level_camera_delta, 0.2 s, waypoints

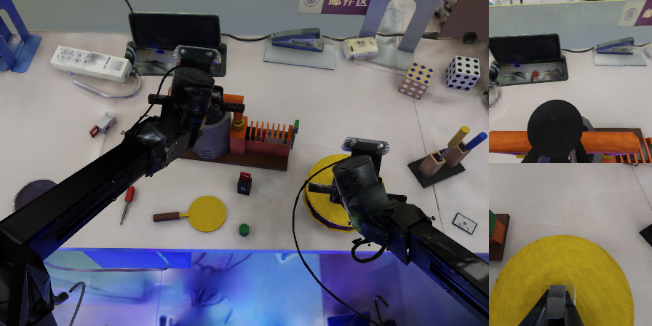R 212 727 355, 10 71 69, 99 0 -14, 12. L -68 636 502, 11 51 85, 99 0 -13, 19. Camera 840, 1 88 47, 100 -1 0

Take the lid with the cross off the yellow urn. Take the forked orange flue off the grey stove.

R523484528501500500488 L489462498498503503481
